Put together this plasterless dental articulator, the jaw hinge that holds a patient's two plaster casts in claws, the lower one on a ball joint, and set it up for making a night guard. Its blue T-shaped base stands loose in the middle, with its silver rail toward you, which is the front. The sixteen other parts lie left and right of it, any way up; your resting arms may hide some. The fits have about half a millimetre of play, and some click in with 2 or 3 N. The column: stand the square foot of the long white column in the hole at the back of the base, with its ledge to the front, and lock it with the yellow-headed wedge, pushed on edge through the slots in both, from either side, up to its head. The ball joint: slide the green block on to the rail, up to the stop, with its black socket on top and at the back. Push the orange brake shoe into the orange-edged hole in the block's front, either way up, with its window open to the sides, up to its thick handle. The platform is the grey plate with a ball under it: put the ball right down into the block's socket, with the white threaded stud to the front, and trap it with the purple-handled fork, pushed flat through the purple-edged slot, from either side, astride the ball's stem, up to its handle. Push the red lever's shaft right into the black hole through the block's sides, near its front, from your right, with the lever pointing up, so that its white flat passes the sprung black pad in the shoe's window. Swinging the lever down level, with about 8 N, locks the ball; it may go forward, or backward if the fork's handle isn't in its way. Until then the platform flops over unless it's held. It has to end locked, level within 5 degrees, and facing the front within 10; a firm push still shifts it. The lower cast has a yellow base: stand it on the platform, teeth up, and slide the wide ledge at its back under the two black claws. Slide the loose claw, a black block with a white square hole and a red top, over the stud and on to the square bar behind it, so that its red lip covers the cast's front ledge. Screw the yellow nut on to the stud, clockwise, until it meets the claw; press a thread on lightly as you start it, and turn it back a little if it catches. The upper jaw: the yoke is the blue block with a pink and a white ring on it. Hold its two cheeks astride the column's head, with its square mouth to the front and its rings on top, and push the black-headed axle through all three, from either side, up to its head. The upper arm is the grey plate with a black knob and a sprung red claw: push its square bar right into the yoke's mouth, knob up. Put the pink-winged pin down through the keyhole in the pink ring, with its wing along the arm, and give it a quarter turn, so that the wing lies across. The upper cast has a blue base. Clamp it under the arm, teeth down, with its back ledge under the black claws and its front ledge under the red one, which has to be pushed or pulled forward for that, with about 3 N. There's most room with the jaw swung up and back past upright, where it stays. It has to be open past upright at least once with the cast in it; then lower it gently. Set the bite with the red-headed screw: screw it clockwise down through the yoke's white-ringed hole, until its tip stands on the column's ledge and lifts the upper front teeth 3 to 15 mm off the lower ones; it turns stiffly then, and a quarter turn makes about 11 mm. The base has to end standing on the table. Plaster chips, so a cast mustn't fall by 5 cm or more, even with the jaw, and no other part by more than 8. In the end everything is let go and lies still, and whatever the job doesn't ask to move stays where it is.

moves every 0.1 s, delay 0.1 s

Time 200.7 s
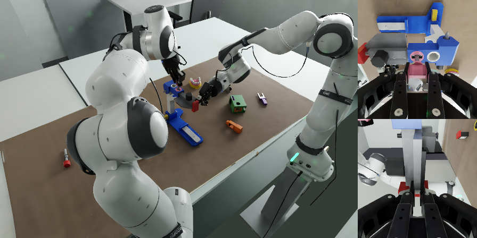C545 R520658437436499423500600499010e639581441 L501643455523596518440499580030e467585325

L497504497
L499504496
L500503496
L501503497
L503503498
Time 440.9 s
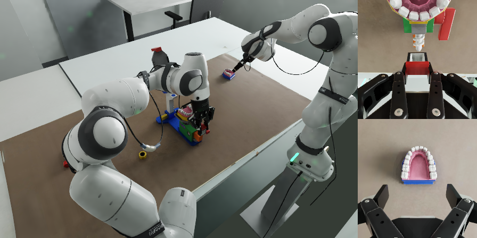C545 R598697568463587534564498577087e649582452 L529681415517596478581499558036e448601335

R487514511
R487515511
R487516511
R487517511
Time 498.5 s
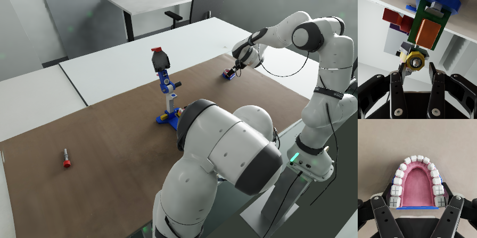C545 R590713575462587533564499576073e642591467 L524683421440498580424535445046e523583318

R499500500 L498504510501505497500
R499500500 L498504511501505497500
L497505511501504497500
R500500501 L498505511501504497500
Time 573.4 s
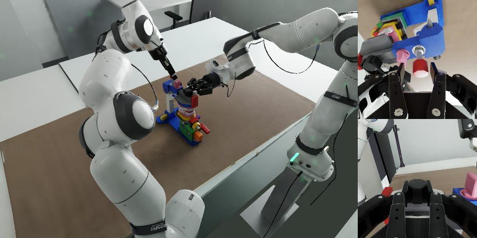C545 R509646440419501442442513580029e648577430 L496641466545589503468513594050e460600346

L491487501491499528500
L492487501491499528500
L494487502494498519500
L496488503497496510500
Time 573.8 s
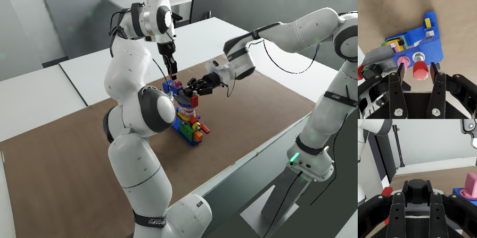C545 R509646440419501442442513580029e648577430 L495641465514599491469513594050e473603357

L495490504499495504500
L490490502500495502500
L489489500500495502500
L492488499500496502500
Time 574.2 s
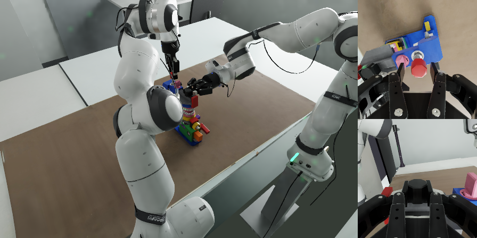C545 R509646440419501441442513580029e648577430 L496642466510599489468513594050e478605361

L496488499501497503500
L500491500501498502500
L502495500
L501498499
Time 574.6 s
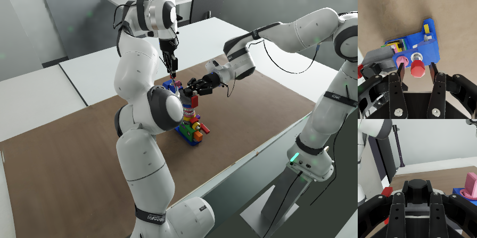C545 R509646440419501441442513580029e648577430 L494639466509599490465512593050e478606361

hold
L498501499
L498500499
hold
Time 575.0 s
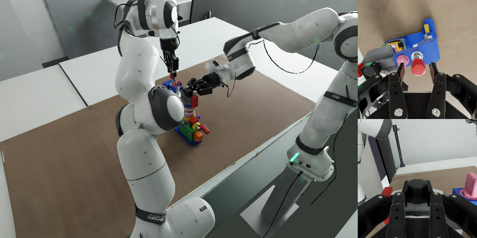C545 R509646440419501441442513580029e648577430 L495639466509599490464512593050e479606362

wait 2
L499501499
L499502499
L500503499
L500504499
L500505498
L500506498
L500506499500500500460
L501504499501500500460
L501503499501500500460
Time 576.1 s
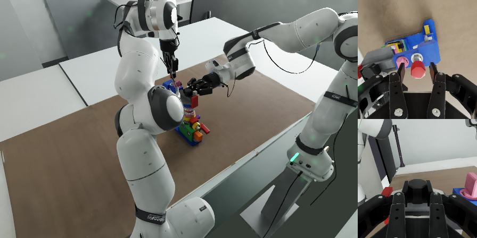C545 R509646440419501441442513580029e648577430 L494640466508599490464513593041e478606361

L502502499501500500468
L502502499501500500474
L502502499500500499474
L502502499500500499474
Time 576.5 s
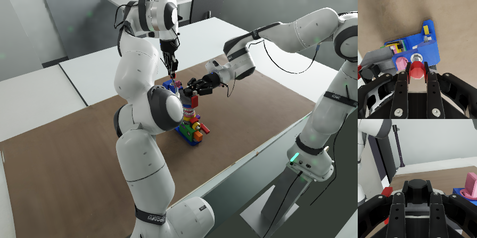C545 R509646440419501441442513580029e648577430 L494640466507599490465512593026e478605361

L502502499
L502502499
L502502499
L502502499
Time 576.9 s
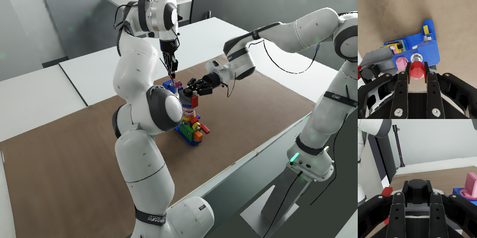C545 R509646440419501441442513580029e648577430 L494640466508599491464511593026e477604360

L502501500
L502501500
L502501500
L502501500
L502501500
L502501500
L502501500
L502501500
L502501500
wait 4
L500501500500500500514
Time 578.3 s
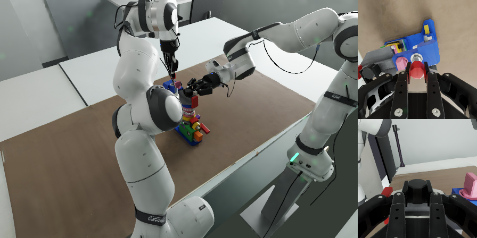C545 R509646440419501441442513580029e648577430 L494640466508599491465512593026e477604360

L500501500500500499510
L500501500500500499510
hold
L497497502
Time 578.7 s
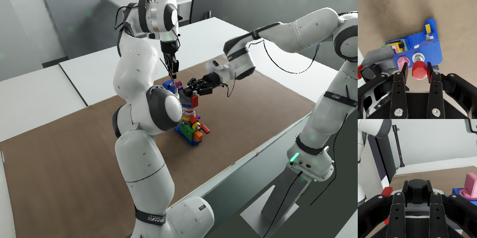C545 R509646441419501442442513581029e648577430 L495642465509599489465513593037e477605360

L497493502
L497492501
L497492501
L497494501
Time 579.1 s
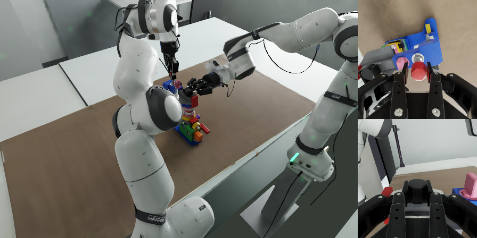C545 R509646441419501442442513581029e648577430 L495642466509599489465514593036e477605360

L498496500
L498498500
hold
L500502500499501502500
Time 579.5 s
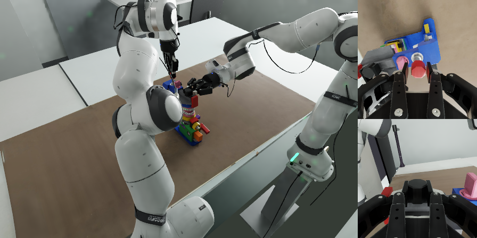C545 R509646441419501442442513581029e648577430 L495640466509599491464512593036e477604360

L502503500498501504500
L503503501497501506500
L503503502497501508500
L501502503497501507500
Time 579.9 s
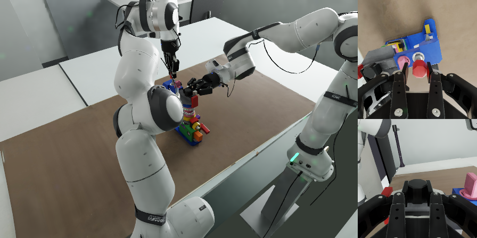C545 R509646441419501442442513581029e648577430 L495640465507599490465512593036e478605360

L500502504498501504500
L498503504499500502464
L496504504499500501464
L495504503499500501465
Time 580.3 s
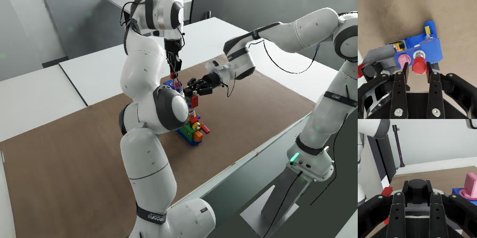C545 R509646440419501441442513580029e648577430 L497640465503599489465511593031e481606362

L497504503499500501474
L498504502499500501474
L498504502499500501474
L498504502
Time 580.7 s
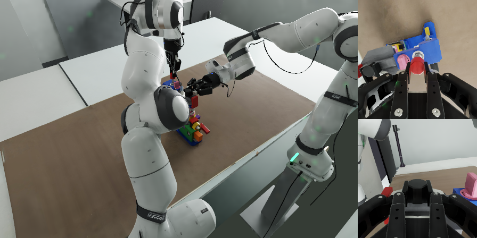C545 R509646440419501441442513580029e648577430 L496640466502599488464512593026e482607363

L498504502
L498504501
L498504501
L497504500501501499490
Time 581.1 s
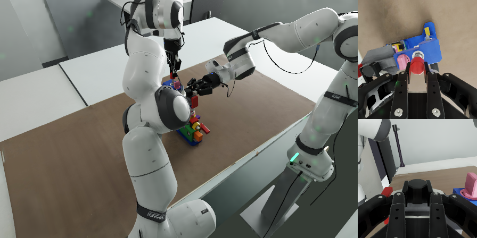C545 R509646440419501441442513580029e648577430 L496640466502599488464512592026e483608364

L496504500502500497490
L495504500502500495490
L494504499503500493490
L495504499503500495490
L496504498502500497490
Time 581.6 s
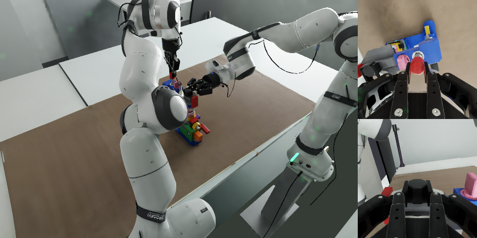C545 R509646440419501442442513581029e648577430 L495640466507599489464513592026e481607363

L497504498
L498504498
L498504498
L498504498
L498504498
L498504498
L498504498
L498504498
L498504498
L498504498
L498504498
L499503499
L500502499
L500502499503520499490
L500502499505540496490
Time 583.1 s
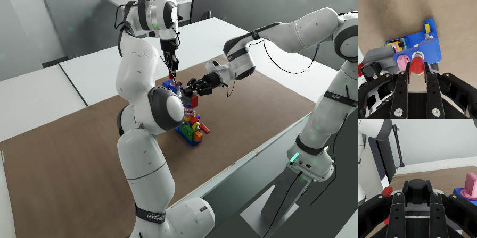C545 R509646441419501442442513581029e648577430 L495640466509599489466513593026e479607362

L500503498506555495490
L500503498506562494490
L500503499507564494490
L500503499507565494490
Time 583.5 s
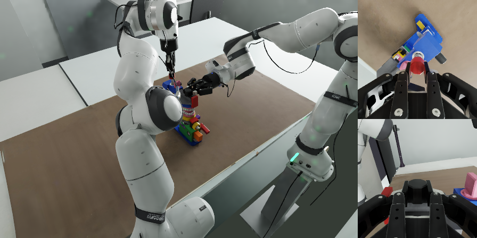C545 R509646441419501442442513581029e648577430 L495640465509599489520509598026e478607362

L500503499507565493490
L500503499506565493490
L501503500506566493490
L501503500506566494490
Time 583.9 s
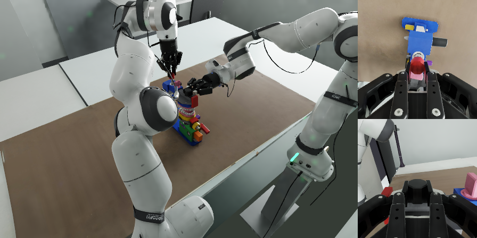C545 R509646441419501442442513581029e648577430 L494640465509599488578500563026e475607362

L501503500507566493490
L501503500506566493490
L502502500506566493490
L502502499506566493490
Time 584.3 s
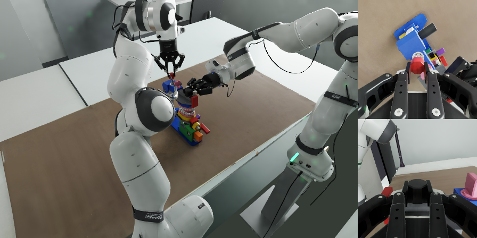C545 R509646440419501442442513580029e648577430 L492640465508599488600492499026e474609362

L502502500506566493490
L502502500506566493490
L503502500506566493490
L503502500506566493490
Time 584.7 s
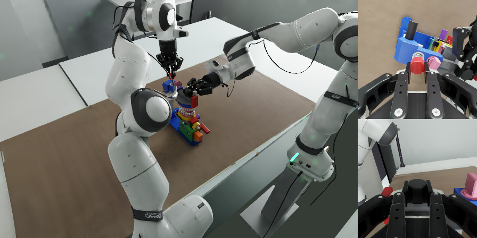C545 R509646440419501441442513580029e648577430 L492641465507599488575487435026e473610363

L503502500506566492490
L502502500506566492490e491509503
L503501499506566492490
L503501499505566492490
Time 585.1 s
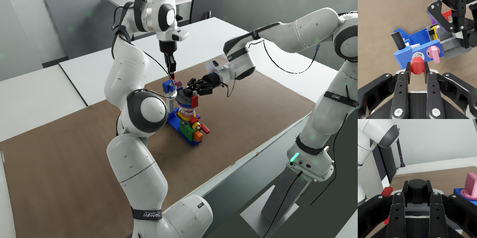C545 R509646440419501441442513580029e648577430 L492641466506599489516488402026e472612364

L502501499505566492490
L502501499505566493490
L503501499506566494490
L503501499506567494490
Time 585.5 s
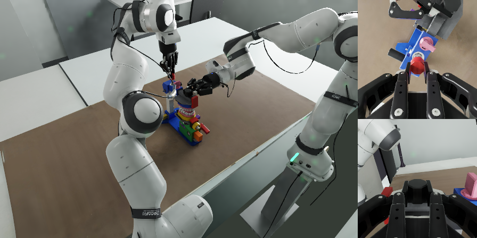C545 R509646440419501441442513580029e648577430 L492642467508599489449495414026e471614365

L503501499506567494490
L503501499505567494490
L502501498504547496490
L501501498502527498490
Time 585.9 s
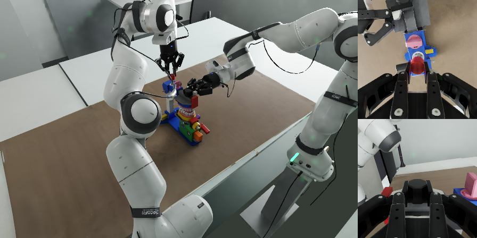C545 R509646440419501441442513580029e648577430 L493642468508599490407504464026e471615366

L501500498501512500490
L501500498501507500490
L501500498500504501490
L501500498500504501490
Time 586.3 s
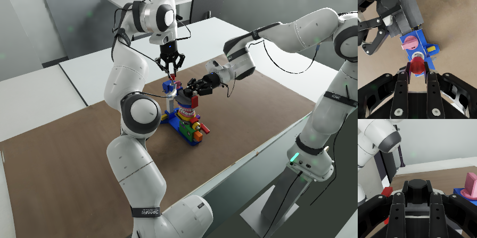C545 R509646440419501441442513580029e648577430 L494642468508599490403506478026e471616366

L501500498500503501490
L501500498500503501490
L501500498500503501490
L501500498
L500500498
L500500498
L500500498
L500500497500503500517
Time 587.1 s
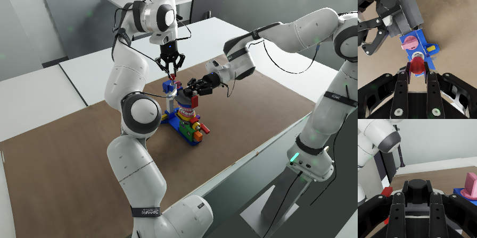C545 R509646440419501441442513580029e648577430 L494642468508599490403505478026e471616366

L501500497500503500517
L501500497500503501517
L502499498500503500510
L505493498
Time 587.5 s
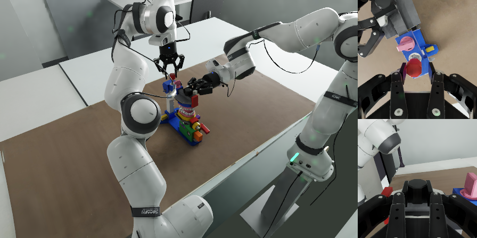C545 R509646441419501442442513581029e648576430 L493644468507599489402505479043e471616367

R500502498 L505488498
R500502498 L505487497
R500502498 L502489497
R500502498 L499493498
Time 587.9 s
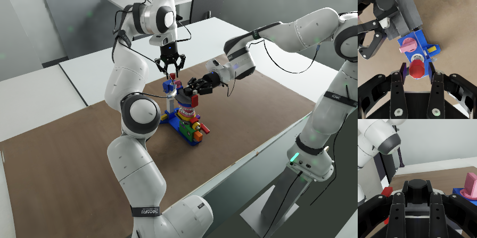C545 R509646441419501442442513581029e648576430 L494643468508599489402506481043e471617367

R500502498 L498497498
R500501498 L497500499
R500501498 L497503499
R500501498 L498505498
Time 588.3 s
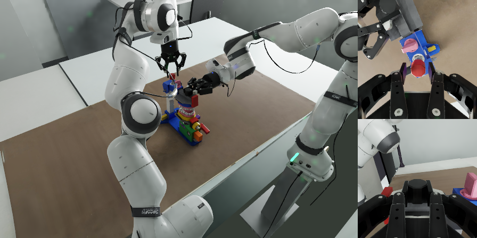C545 R509646441419501442442513581029e648576430 L494641467507599490402505481043e471616366

L498504498498477503500
L500503499497455504500
L502502500496438506500
L505500501496430506500
